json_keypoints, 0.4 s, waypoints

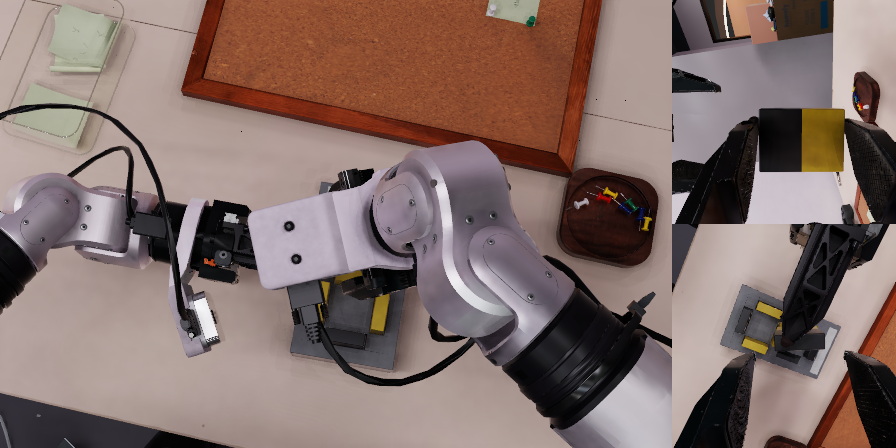R 278 -10 221, -4 36 -93, 89 45 13, 51. L 275 5 162, 5 -100 -4, 12 5 -99, 47. Camera 143 -37 844, 23 5 -97, 23 -97 0
{"right": {"points": [283.1, -52.8, 333.1, 246.6, -25.9, 216.5, 309.3, 5.7, 225.6]}, "left": {"points": [269.1, 125.0, 167.5, 278.9, 6.9, 129.0, 271.1, 3.6, 195.8]}}

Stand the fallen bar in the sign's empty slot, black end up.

{"right": {"points": [283.9, -52.9, 331.1, 246.9, -27.0, 214.2, 311.1, 4.8, 223.2]}, "left": {"points": [270.8, 122.4, 172.9, 278.9, 3.4, 141.8, 271.6, 1.7, 197.8]}}
